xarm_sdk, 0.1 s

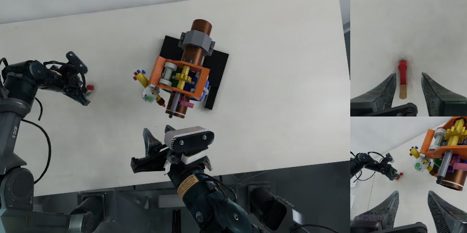R 271 26 298, 61 46 -64, 7 -84 -54, 50. L 429 312 62, 3 -9 -100, -75 -66 3, 44. Camera 296 -17 696, 2 1 -100, -5 -100 -1
right.set_servo_cartesian([270.8, 25.6, 298.4, -139.5, -33.0, -20.4])
right.set_gripper_position(426)
left.set_servo_cartesian([428.9, 312.0, 62.4, 178.0, -4.8, -48.6])
left.set_gripper_position(379)

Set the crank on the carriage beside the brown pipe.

right.set_servo_cartesian([270.5, 25.7, 298.2, -139.5, -33.0, -20.4])
right.set_gripper_position(427)
left.set_servo_cartesian([437.6, 318.3, 57.2, 179.5, -4.4, -50.0])
left.set_gripper_position(381)
